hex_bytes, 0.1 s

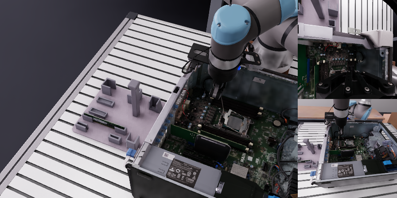R 201 723 637, 11 96 24, 40 -27 88, 4. Camera 828, 0 77 64, 100 0 0

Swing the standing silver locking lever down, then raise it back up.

800800800800800800C75
